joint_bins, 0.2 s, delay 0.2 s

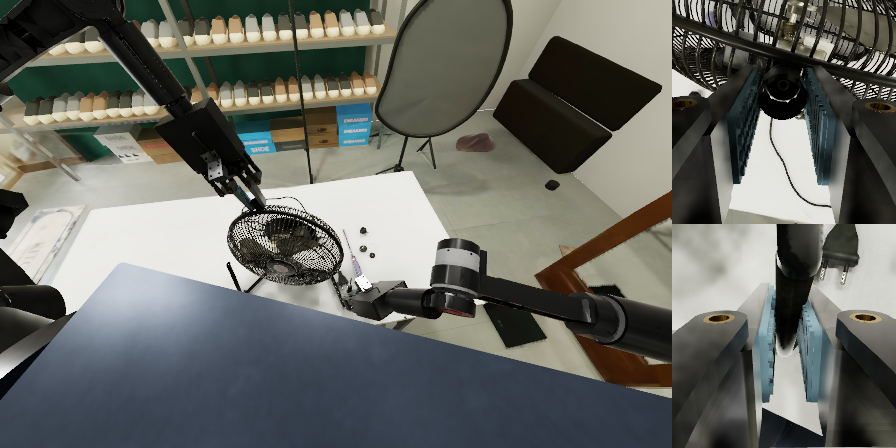R joints -28 63 -112 49 60 46, 316 28 94, 22 45 -87, 72 -68 -17, 9. L joints -24 23 -103 61 -98 -64, 392 266 343, 0 -30 -95, -37 89 -28, 21. Torso joints 324. Base. Head 13 54. Camera 108 13 728, 56 13 -82, 23 -97 0

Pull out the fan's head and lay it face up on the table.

128 128 128 128 128 128 148 130 142 153 140 120 95 0 128 128 128 128 128 128
